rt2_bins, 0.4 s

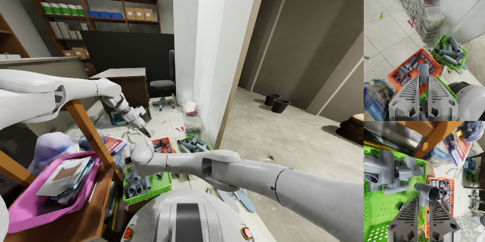R 486 261 140, 46 22 -86, 81 30 51, 35. L 628 262 257, 17 -35 -92, -44 -86 24, 28. Base. Camera 39 23 759, 84 0 -54, 0 -100 0

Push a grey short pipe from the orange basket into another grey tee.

0 123 133 126 125 128 124 255 128 128 128 128 128 128 255 128 128 128
